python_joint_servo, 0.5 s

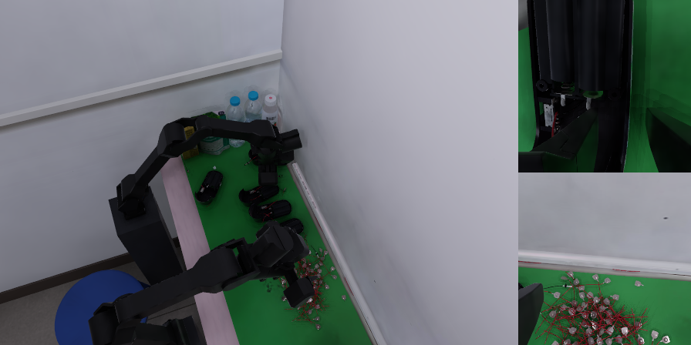R joints 1 70 73 -43 0 -1, 356 -225 278, 77 1 -64, 2 -100 1, 86. L joints -9 129 102 -57 -17 13, 462 211 30, 16 28 -95, -34 -89 -32, 26. Camera 122 -499 1166, 22 50 -83, 92 -39 1
right.servo_j([0.018, 1.221, 1.276, -0.748, 0.002, -0.014])
right.gripper.move(0.086)
left.servo_j([-0.151, 2.252, 1.787, -0.986, -0.302, 0.235])
left.gripper.move(0.026)

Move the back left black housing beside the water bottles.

left.servo_j([-0.150, 2.261, 1.772, -0.963, -0.302, 0.236])
left.gripper.move(0.000)
